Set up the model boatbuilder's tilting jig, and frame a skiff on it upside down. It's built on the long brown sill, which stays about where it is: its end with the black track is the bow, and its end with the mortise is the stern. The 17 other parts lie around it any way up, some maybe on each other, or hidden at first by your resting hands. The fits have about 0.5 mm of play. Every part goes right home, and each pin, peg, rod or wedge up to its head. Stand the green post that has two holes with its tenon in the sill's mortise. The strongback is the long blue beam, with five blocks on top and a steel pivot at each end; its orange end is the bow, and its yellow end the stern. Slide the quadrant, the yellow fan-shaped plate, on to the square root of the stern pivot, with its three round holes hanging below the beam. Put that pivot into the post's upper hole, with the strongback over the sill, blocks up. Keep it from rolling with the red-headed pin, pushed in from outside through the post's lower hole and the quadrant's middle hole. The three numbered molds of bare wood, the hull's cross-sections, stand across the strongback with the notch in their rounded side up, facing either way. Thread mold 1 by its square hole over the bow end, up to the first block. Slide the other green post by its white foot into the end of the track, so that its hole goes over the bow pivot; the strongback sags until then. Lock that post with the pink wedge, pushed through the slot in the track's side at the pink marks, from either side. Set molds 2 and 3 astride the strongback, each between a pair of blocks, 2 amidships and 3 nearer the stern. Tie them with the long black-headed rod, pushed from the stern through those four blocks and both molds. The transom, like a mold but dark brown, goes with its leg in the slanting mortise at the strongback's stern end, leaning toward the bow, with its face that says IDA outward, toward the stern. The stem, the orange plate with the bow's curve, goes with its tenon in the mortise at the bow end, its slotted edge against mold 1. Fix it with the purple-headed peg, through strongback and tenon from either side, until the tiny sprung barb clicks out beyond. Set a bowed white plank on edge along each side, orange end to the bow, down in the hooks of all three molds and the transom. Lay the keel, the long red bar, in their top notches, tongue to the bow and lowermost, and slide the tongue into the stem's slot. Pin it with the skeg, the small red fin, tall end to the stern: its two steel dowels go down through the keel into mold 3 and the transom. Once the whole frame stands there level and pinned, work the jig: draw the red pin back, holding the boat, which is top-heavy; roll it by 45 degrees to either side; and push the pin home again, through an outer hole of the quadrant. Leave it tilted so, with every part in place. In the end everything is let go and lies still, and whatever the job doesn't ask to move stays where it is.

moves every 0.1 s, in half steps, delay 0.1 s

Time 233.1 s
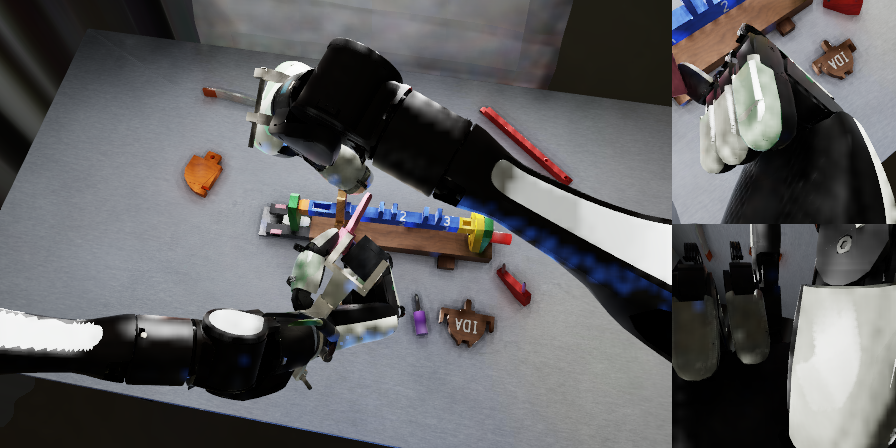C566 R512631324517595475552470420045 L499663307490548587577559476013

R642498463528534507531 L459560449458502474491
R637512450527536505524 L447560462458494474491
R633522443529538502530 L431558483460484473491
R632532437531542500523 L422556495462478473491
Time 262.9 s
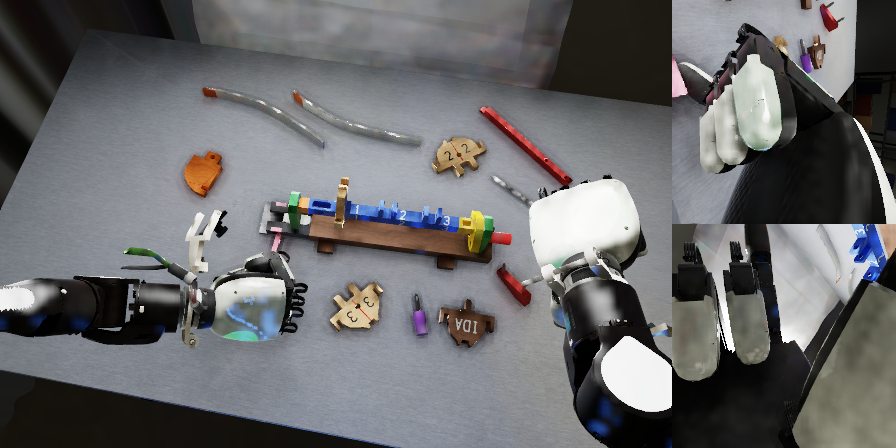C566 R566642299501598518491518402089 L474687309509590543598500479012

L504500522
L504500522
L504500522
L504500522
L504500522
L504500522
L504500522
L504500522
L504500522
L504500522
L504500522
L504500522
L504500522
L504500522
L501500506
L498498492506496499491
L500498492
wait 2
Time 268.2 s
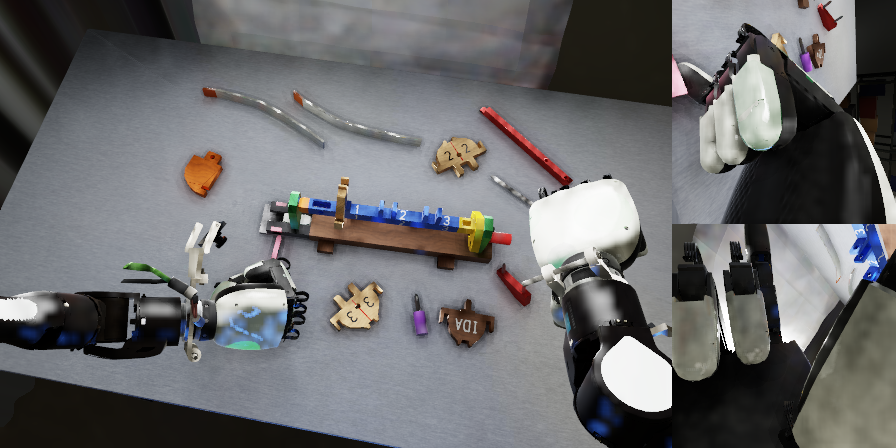C566 R566642299501598518491518402089 L474687307510587548598500480012

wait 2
L495500505498498502491
L491500508496498503491
L492500510
L494500509
L496500509
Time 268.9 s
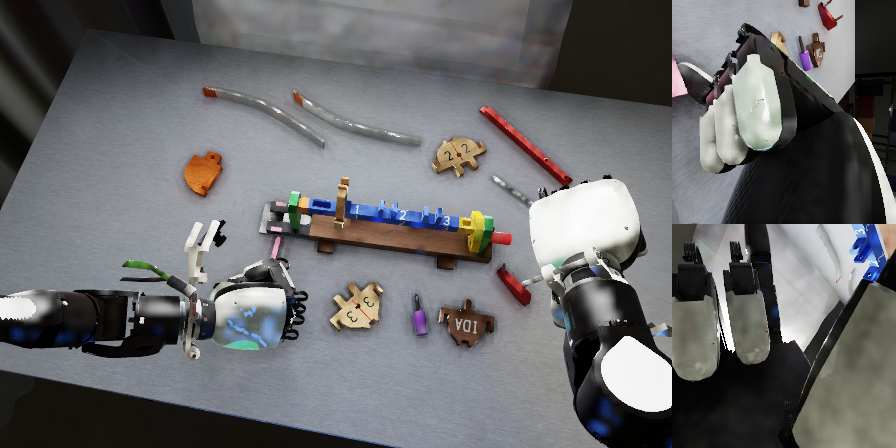C566 R566642299501598518491518402089 L474687307510588546598500480012

L494500509
L496500509
L496500509
L495500507
L495500507
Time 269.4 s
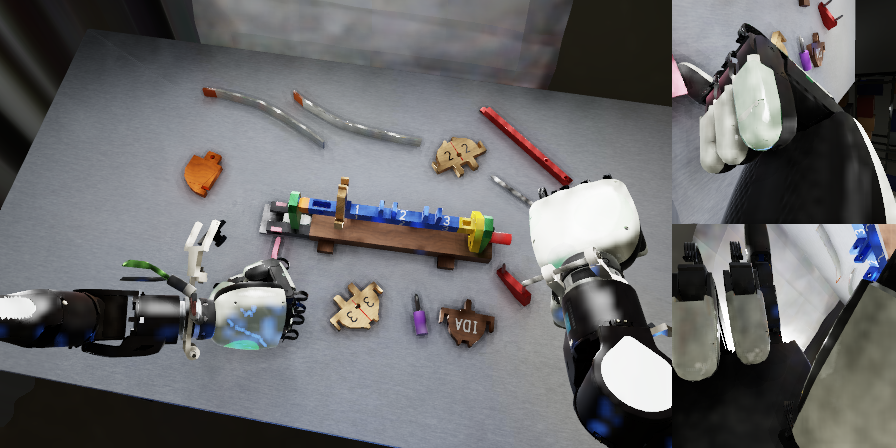C566 R566642299501598518491518402089 L474687307510588546598500479012

L495500507
L495500507
L497500505
L497500505
L497500505
L497500505
L497500505
L497500505
L497500505
L497500505
L497500505
L497500505
L497500505
L497500505
L497500505
L497500505
L495500507505496503491
L496502509511494502491
L497502505506494501491
L503500495
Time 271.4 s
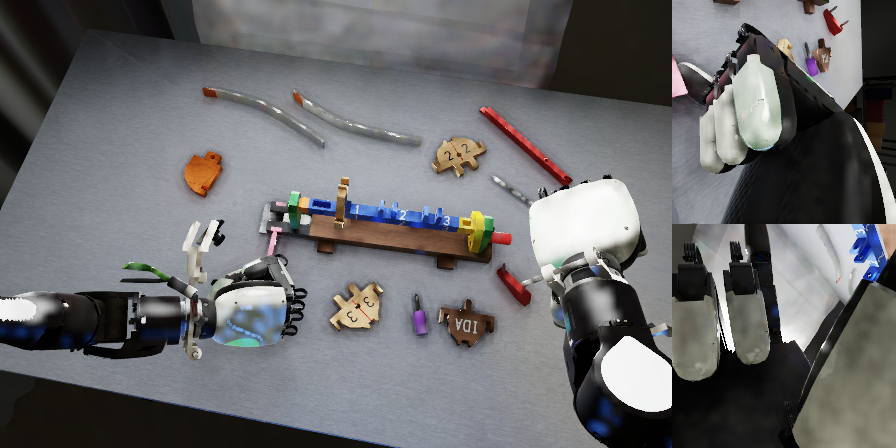C566 R566642299501598518491518402089 L473687309507586551598503482012

L503500495
L503500495
L503500495
L503500495
L503500495
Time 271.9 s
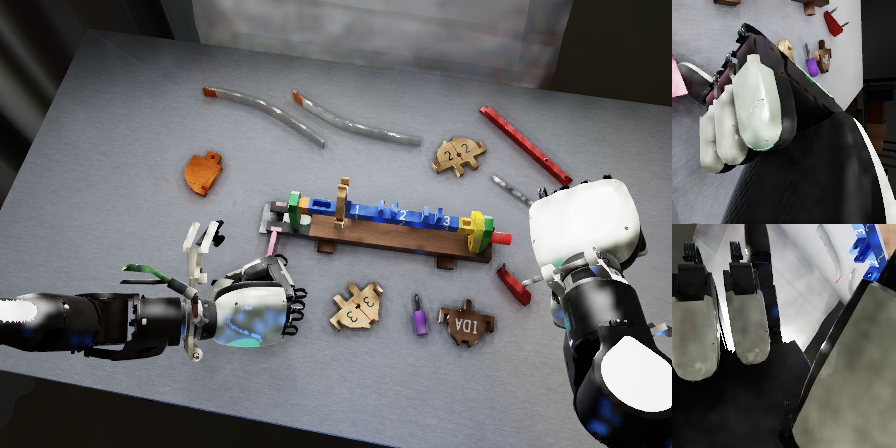C566 R566642299501598518491518402089 L473687309506586551598503483012

L503500495
L503500495
L503500495
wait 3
L502500498500502498491
hold
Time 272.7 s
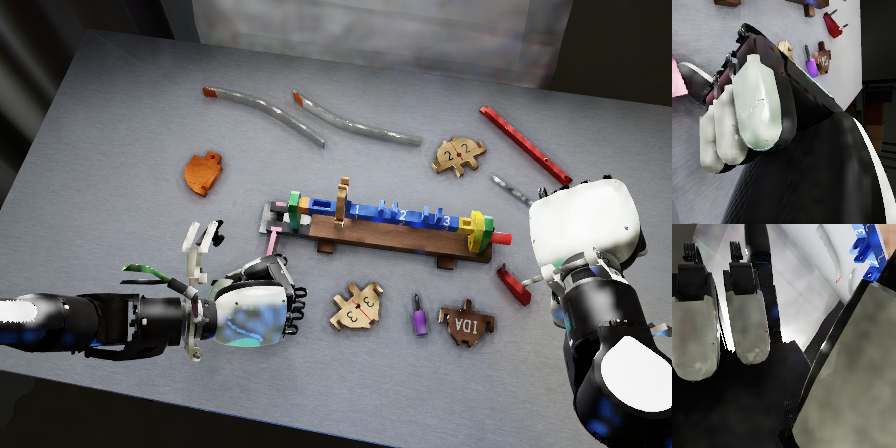C566 R566642299501598518491518402089 L473687309507586550599502483012

hold
hold
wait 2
L502502498502502502491
L502500500
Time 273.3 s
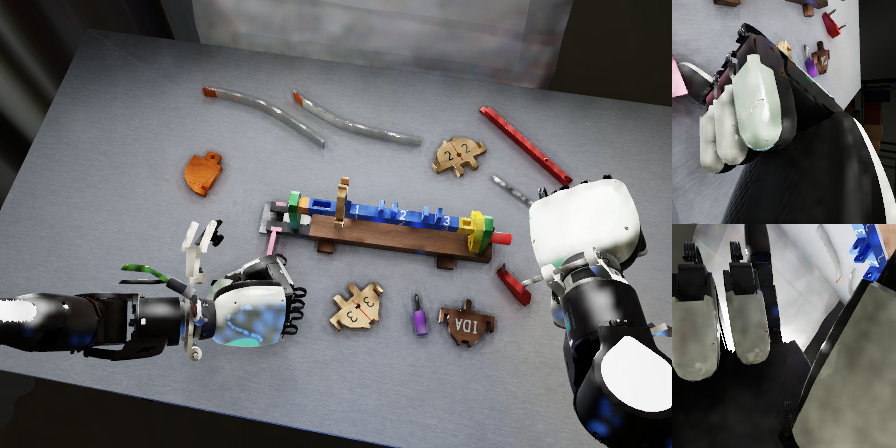C566 R566642299501598518491518402089 L473687309507586551598502482012

L502500502
L501500504
L501500506
L502500510
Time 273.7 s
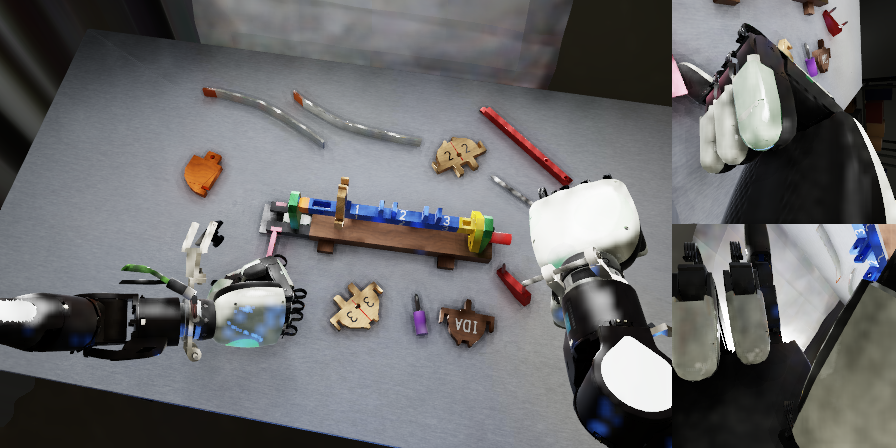C566 R566642299501598518491518402089 L473687309507586550598503482012

L504500511
L504500522
L507500533
L504500532
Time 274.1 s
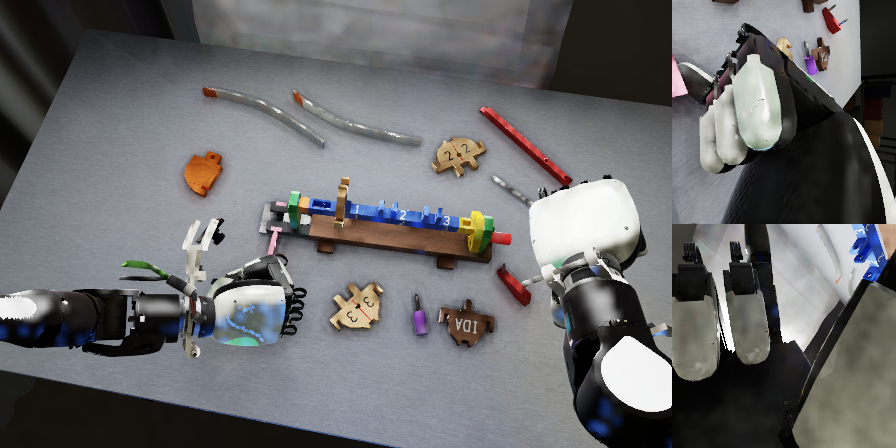C566 R566642299501598518491518402089 L473687309508587548598502480012

L504500528
L500500500500500500491
L500500500
hold
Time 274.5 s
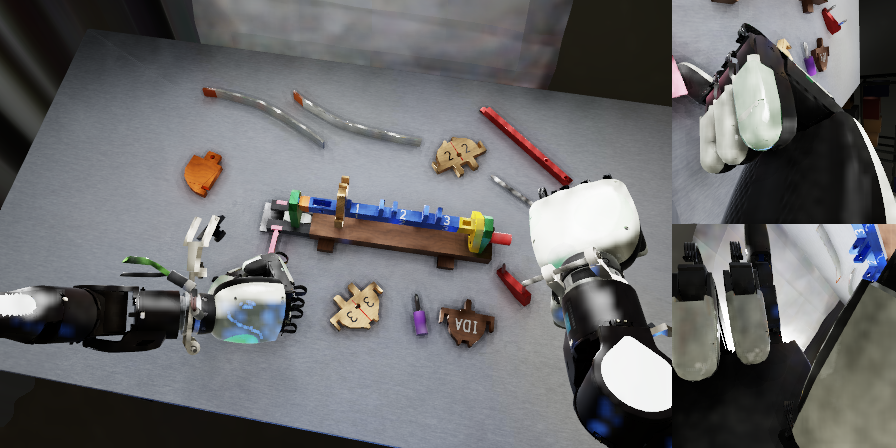C566 R566642299501598518491518402089 L473687310508587548598502480012

hold
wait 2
L498498498
L497498495
L497498496
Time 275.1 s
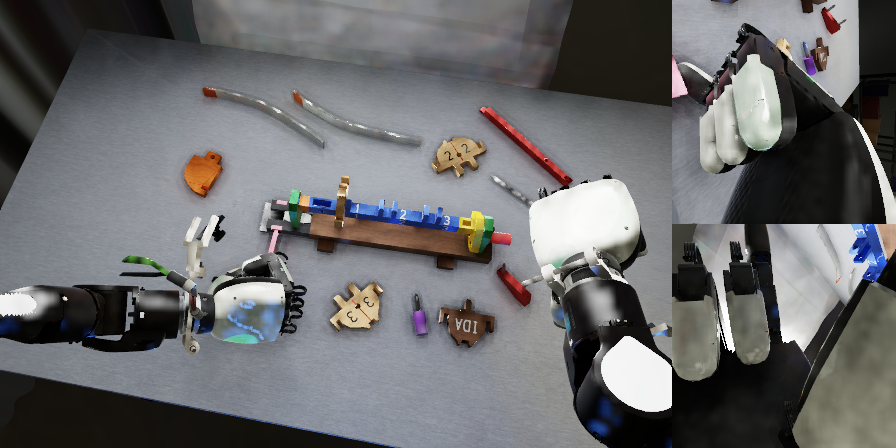C566 R566642299501598518491518402089 L473687309508587548598502480012

L497498496
hold
hold
L502498498
L503500495
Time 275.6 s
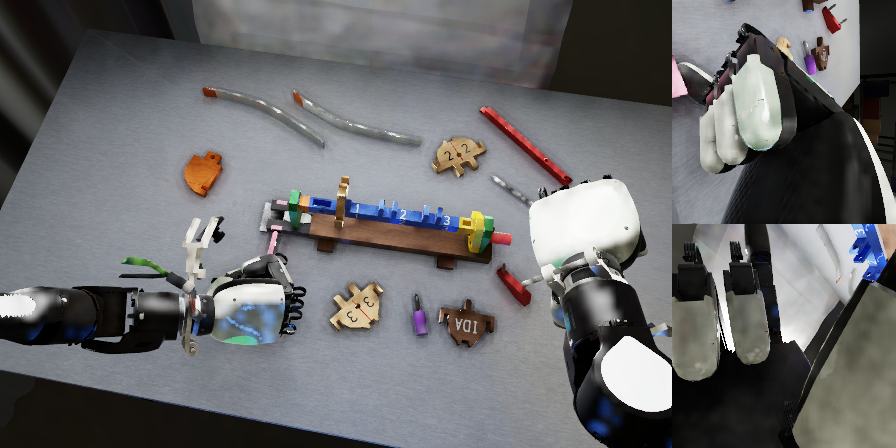C566 R566642299501598518491518402090 L473687309508587548598502480012

L503500495
L501498496
L501498496
L501498496
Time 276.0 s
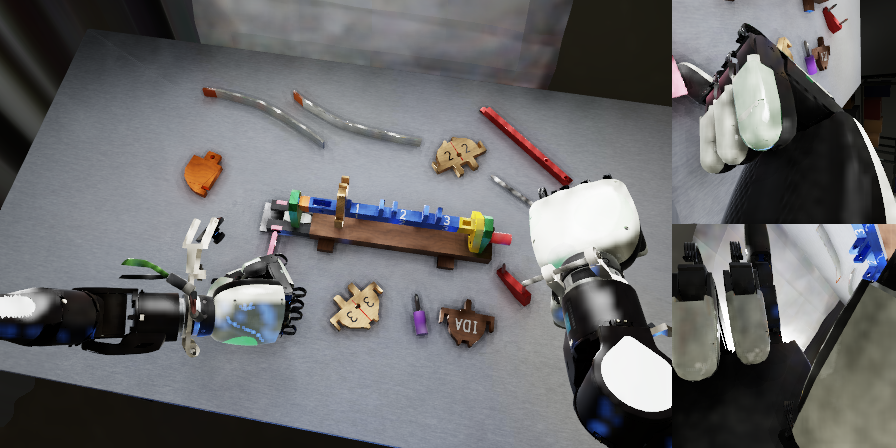C566 R566642299501598518491518402090 L473687309508587549598502480012

L502500498
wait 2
L504500499501502496491
L504500499
L504500501
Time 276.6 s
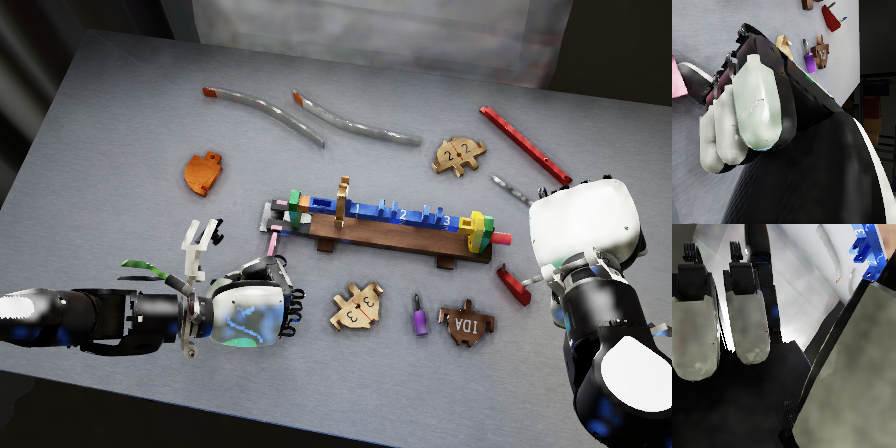C566 R566642299501598518491518402090 L472687309509587549598501479012

L504500501
L504500501
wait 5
L504500501
L505500503
L505500505
L505500505
L504500507
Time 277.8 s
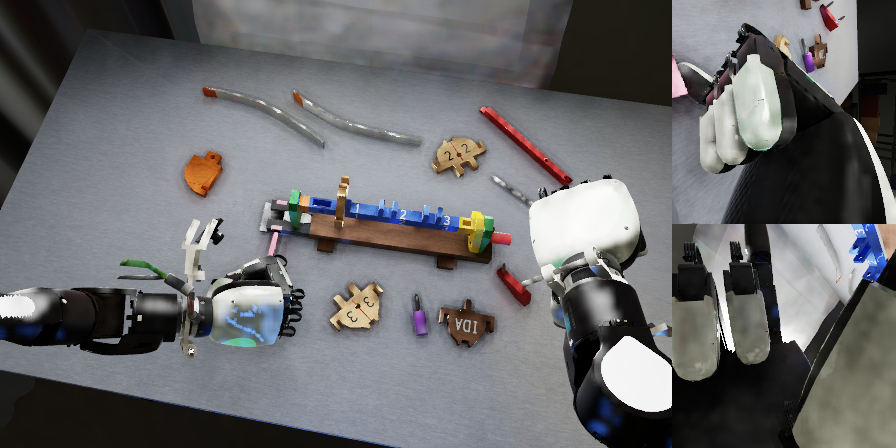C566 R566642299501598518491518402090 L473687309510587548598501479012

L502500510
L502500512
L502500522
L502502532
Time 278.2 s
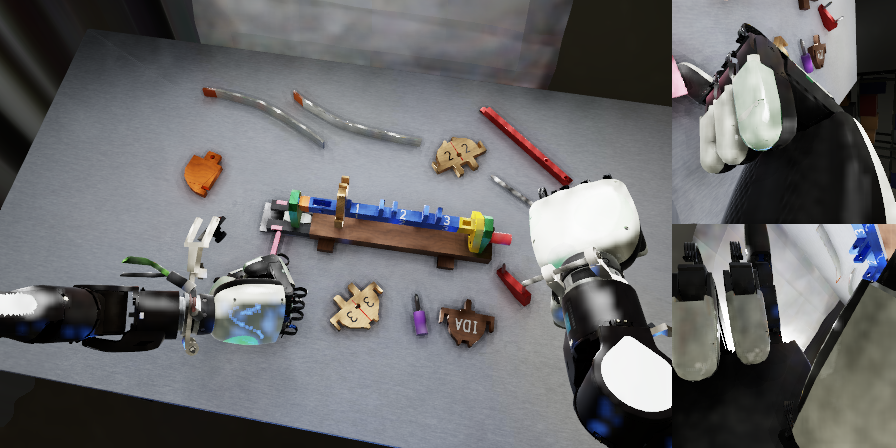C566 R566642299501598518491518402090 L474687310511588547597500477012

L500500529
L497500525505496503491
L494502522505494503491
L494502520505494503491
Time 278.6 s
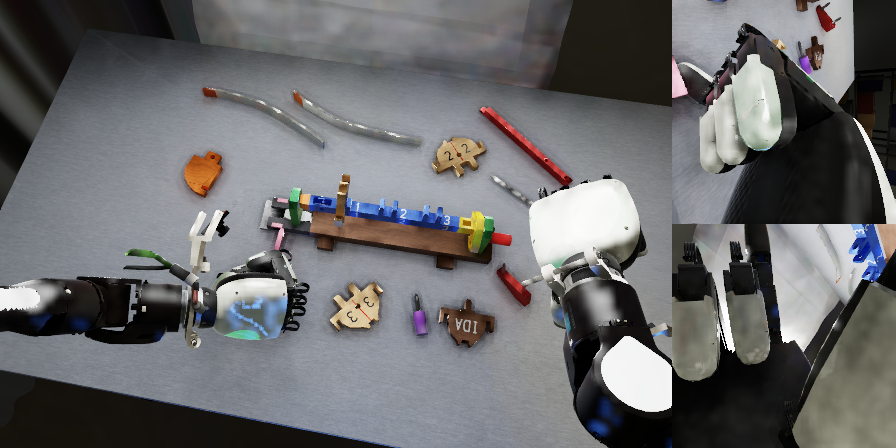C566 R566642299501598518491518402090 L475687311512588546597499477012

L494502520505494503491
L493502518505496503491
L493502518503496504491
L493502518503496504491
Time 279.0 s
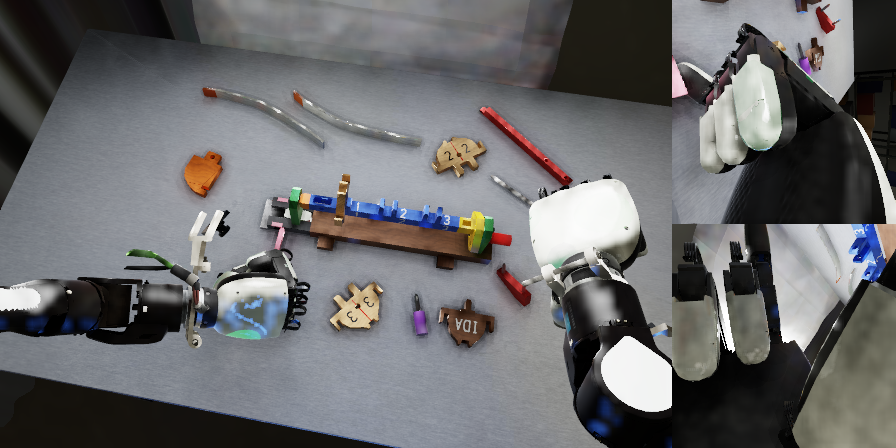C566 R566642299501598518491518402090 L475687311512588547597499477012

L493502518505496503491
L493500518505496503491
L493502518503496504491
L493502518503496504491
L491502518505496503491
L491500504505496503491
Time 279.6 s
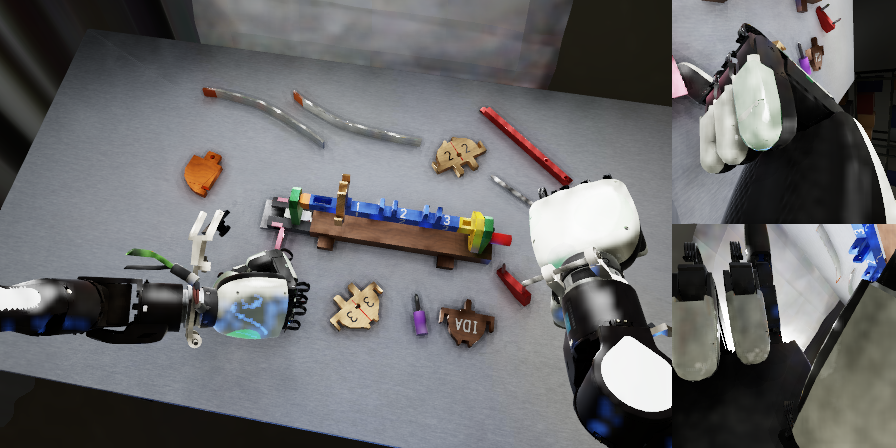C566 R566642299501598518491518402090 L475687311512588547597499477012

L488500490505496503491
L488500492
L489498496
L490498500
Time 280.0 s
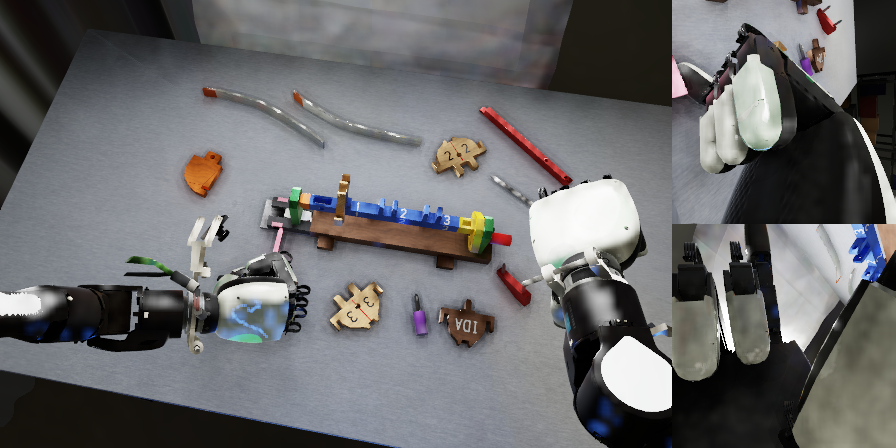C566 R566642299501598518491518402090 L475687310511586549598500479012

L490498502
L490498502
L490498502
L491498504
L493498505
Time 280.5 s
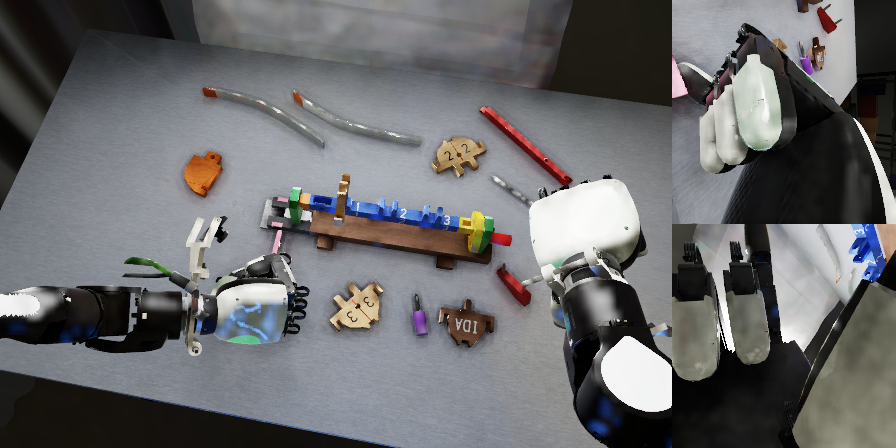C566 R566642299501598518491518402090 L474687309511587549598500479012

L495498505
L496500503
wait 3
L496500503498500502491
L493502504497502505491
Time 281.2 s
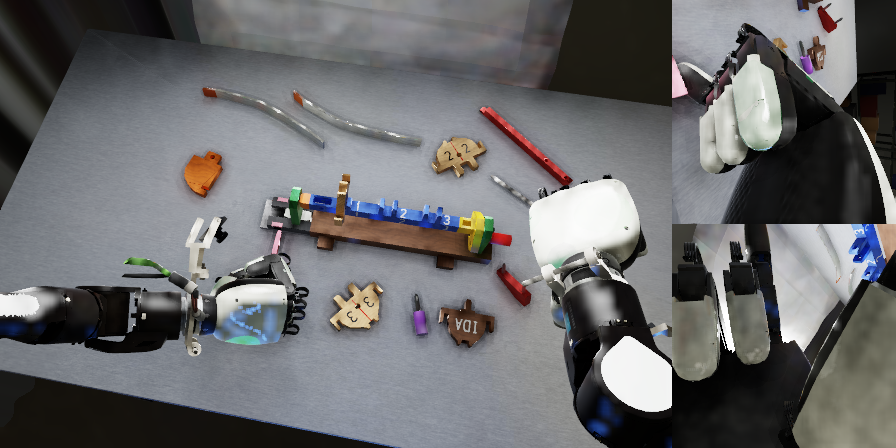C566 R566642299501598518491518402090 L474687309510587548598500478012

L493502505
L495500507
L497500507
L497500507
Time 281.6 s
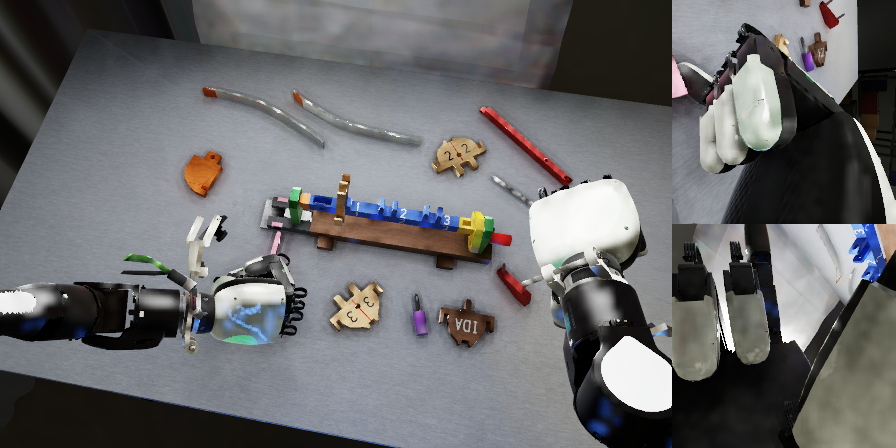C566 R566642299501598518491518402090 L474687309510588547597501477012

L497500507
L497500505
L497500505
L499502504
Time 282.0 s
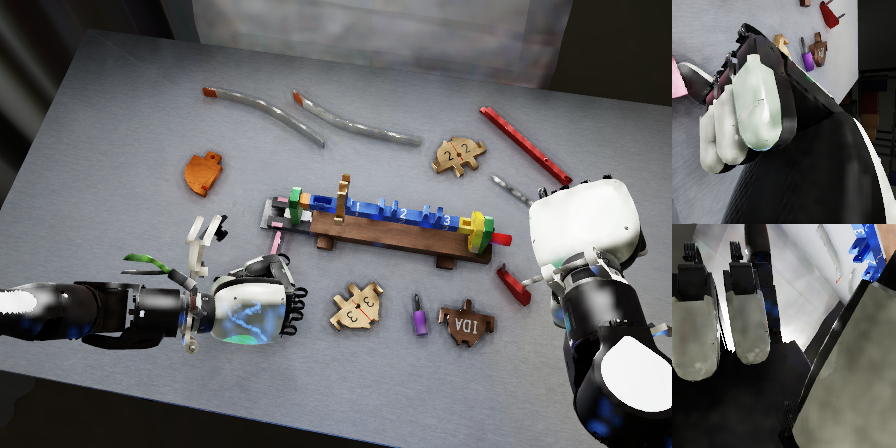C566 R566642299501598518491518402090 L474687309510588547597501477012

L499502504
L497500505
L497500505
L499500504
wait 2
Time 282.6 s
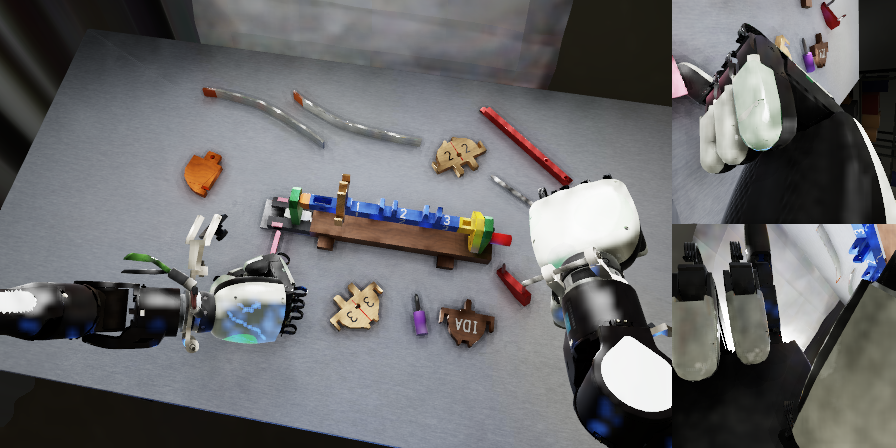C566 R566642299501598518491518402090 L473687310509588547597502477012

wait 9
L500498500
L498498500
L500498502
L502500502
L503500504
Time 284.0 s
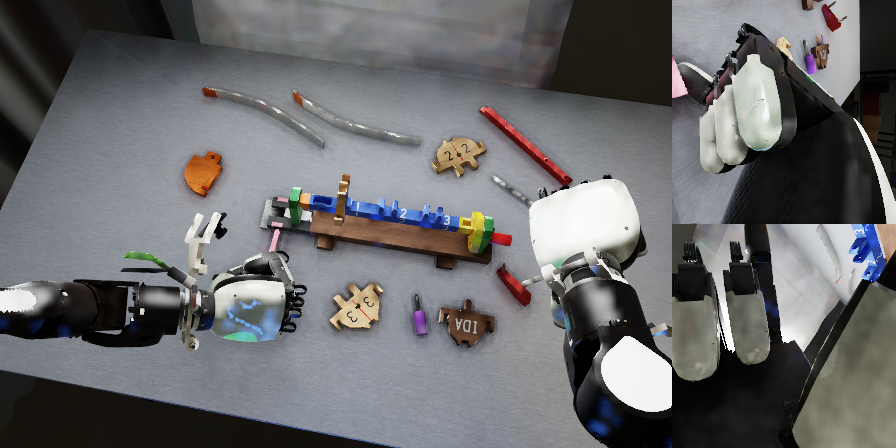C566 R566642299501598518491518402090 L473687311509588547597502478012

L503498504
L505498505
L507498505
L507498515
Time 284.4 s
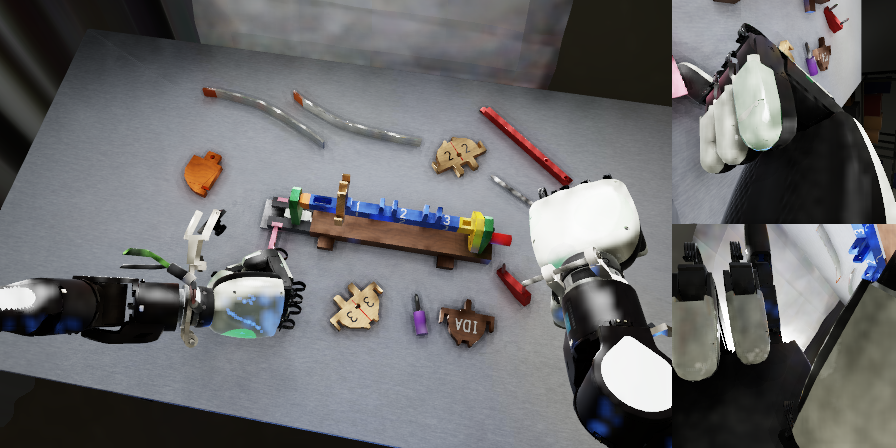C566 R566642299501598518491518402090 L472687311508588547597503478012

L509500527
L509500525
L500500500500500500491
L500500500
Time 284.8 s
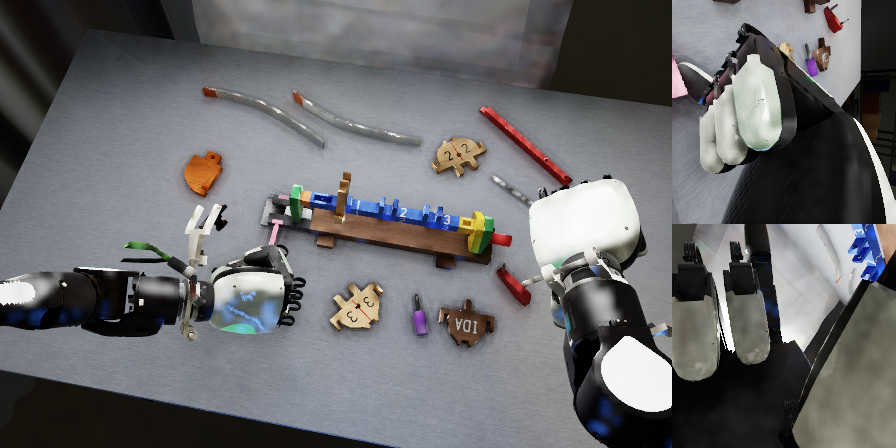C566 R566642299501598518491518402090 L473687313509588546597502477012

hold
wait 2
L501498494
L499498486
L499498486
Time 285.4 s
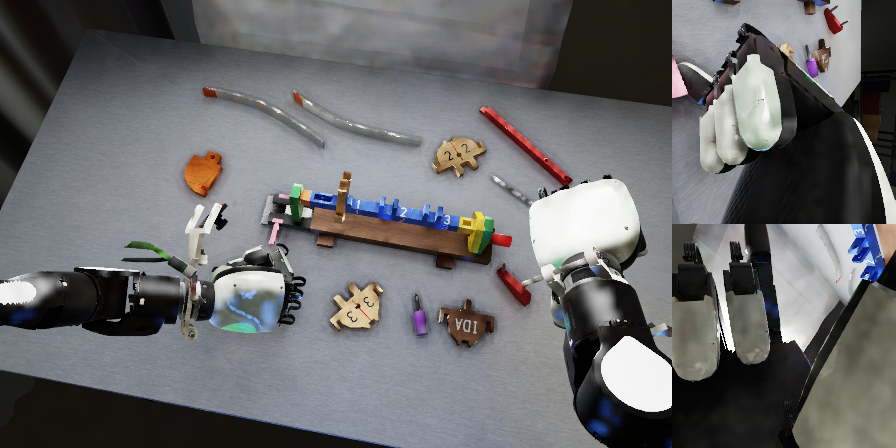C566 R566642299501598518491518402090 L472687313508588547597503478012

L503500485
L505500487
L506500489
L505500487
L506500489
L506500489
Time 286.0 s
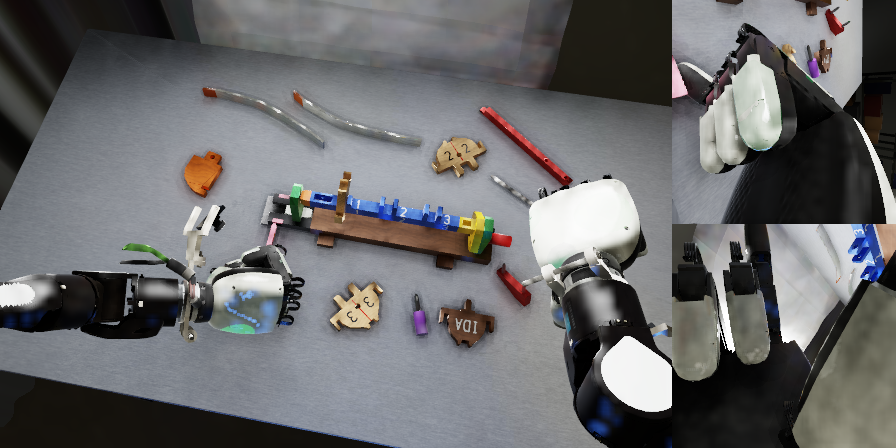C566 R566642299501598518491518402090 L472687312508588547598503478012

L505498493
L505498495
L505498497
L504498497
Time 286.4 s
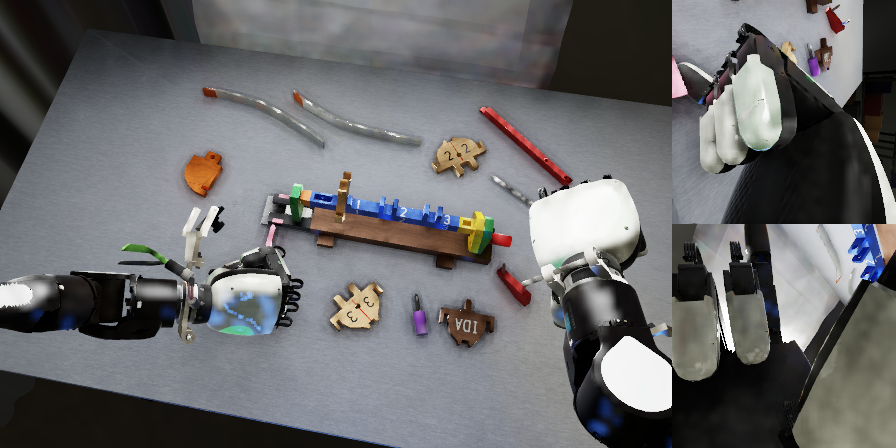C566 R566642299501598518491518402090 L472687311508589545597503477012

L504498497
L504498499
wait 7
L502500500494504501491
L504498501488508502491
L503498504494506501491
L503498504
L500498502
